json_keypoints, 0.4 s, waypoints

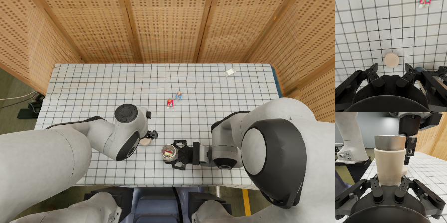R 257 -32 64, 2 97 -26, 100 -2 0, 60. L 327 89 75, -1 0 -100, -2 -100 0, 85. Camera 167 -49 854, 36 3 -93, 7 -100 -1
{"right": {"points": [255.0, -148.4, 94.6, 217.5, -31.6, 63.6, 297.2, -33.2, 64.0]}, "left": {"points": [328.1, 89.8, 195.2, 326.5, 37.1, 75.4, 328.2, 141.8, 75.1]}}

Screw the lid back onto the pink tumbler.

{"right": {"points": [254.9, -148.4, 94.6, 237.4, -32.0, 63.7, 277.3, -32.8, 63.9]}, "left": {"points": [328.0, 90.3, 140.3, 326.8, 37.5, 20.5, 328.1, 142.2, 20.1]}}
